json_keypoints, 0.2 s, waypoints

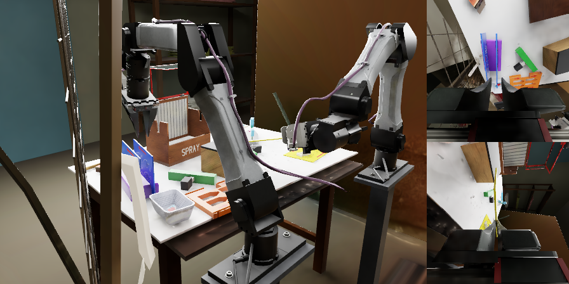R 166 -55 137, 96 -2 -29, 28 -12 95, 3. L 427 278 169, 25 -8 -96, -29 -96 0, 24. Camera -345 777 427, 68 -67 -31, -71 -71 -1
{"right": {"points": [51.5, -53.2, 170.9, 163.2, -53.7, 125.7, 169.7, -56.4, 147.5]}, "left": {"points": [396.9, 287.4, 284.2, 421.2, 257.0, 168.6, 433.8, 298.7, 168.5]}}

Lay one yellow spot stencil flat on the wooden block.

{"right": {"points": [67.0, -52.8, 175.6, 181.5, -54.4, 138.1, 186.1, -54.4, 157.6]}, "left": {"points": [396.8, 287.4, 284.2, 421.2, 257.0, 168.6, 433.8, 298.7, 168.5]}}
